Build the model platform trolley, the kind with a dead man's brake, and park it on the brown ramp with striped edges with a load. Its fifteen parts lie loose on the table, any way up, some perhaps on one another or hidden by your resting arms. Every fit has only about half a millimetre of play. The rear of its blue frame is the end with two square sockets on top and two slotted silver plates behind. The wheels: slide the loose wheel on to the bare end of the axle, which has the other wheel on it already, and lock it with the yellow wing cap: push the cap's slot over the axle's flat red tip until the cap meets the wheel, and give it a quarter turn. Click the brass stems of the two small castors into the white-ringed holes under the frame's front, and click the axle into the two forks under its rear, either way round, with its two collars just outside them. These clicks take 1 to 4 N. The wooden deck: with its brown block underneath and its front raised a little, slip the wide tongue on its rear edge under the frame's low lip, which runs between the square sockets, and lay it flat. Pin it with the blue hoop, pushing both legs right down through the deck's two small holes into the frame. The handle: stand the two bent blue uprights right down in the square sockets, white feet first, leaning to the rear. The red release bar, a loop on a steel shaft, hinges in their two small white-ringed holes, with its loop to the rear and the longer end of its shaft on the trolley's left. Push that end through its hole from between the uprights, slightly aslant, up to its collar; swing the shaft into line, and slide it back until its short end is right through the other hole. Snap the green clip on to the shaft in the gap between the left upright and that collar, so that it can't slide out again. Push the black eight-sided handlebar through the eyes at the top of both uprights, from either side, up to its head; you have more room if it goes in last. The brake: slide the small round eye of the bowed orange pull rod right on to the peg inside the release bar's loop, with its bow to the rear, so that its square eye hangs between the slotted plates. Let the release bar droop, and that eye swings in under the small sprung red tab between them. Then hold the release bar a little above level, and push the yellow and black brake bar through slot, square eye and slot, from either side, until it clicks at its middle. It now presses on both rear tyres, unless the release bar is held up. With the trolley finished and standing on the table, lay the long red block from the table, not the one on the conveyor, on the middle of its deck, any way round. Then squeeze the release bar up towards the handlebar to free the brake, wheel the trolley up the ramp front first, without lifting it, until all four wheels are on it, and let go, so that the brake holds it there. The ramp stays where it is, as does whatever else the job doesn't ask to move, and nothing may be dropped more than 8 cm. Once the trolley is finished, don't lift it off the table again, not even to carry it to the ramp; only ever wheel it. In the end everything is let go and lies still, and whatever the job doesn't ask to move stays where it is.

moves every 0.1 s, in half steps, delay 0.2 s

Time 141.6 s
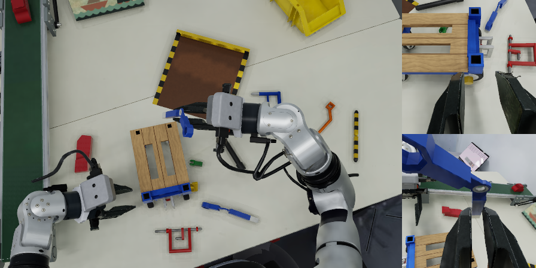C570 R487675316403522512507475597010e557688289 L467715291580556523526503404029e437677238

R508548473492490482491
R511552468488490479491
R512544472490492481491
R515542469490492481491
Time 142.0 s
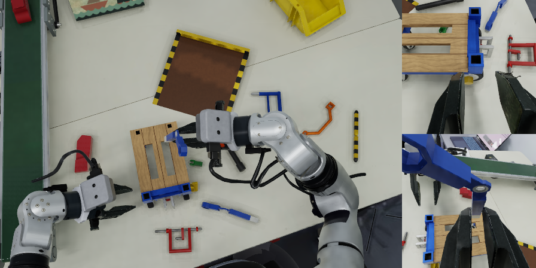C570 R487687310408539503495482598010e558689288 L467715291580556523526503404029e437677238

R518548466488490481491
R520542469489490483491
R516534472490492486491
R513526475491494488491
